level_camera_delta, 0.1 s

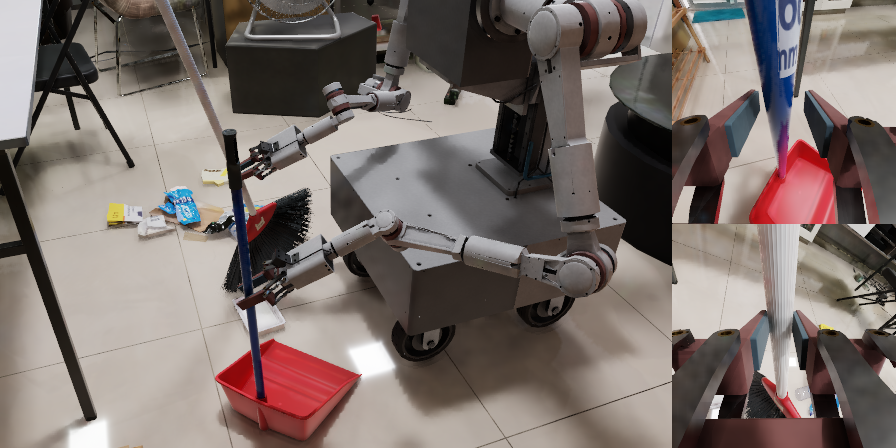R -250 776 1368, -86 51 5, -21 -43 88, 21. L -179 796 914, -86 50 -8, -10 -1 100, 41. Base. Camera 1209, 0 56 83, 100 0 0

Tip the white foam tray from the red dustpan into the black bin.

R500500500500500500479 L502503502501509500501 B500500500
